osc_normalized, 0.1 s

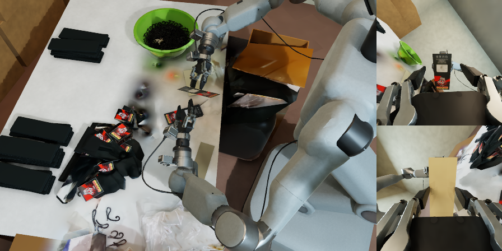R 464 50 264, -27 93 -24, 63 -1 -77, 63. L 468 134 271, 42 -87 25, -55 -3 84, 82. Camera 151 695 1192, 24 -45 -86, -87 -49 1

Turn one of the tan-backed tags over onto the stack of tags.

[-0.004, 0.006, -0.004, 0.009, 0.017, -0.007, -0.16, 0.000, 0.000, 0.000, 0.000, 0.000, 0.000, -0.63]
